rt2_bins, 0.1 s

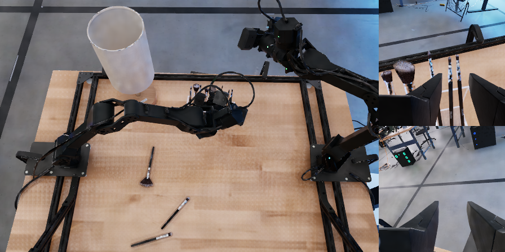R 359 -158 301, 83 46 -32, 33 -86 -38, 25. L 191 -89 146, 82 -36 -45, -38 -92 5, 25. Camera -326 35 1025, 42 0 -91, 2 -100 1

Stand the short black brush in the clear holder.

0 128 128 128 128 128 128 174 128 128 129 128 128 128 174
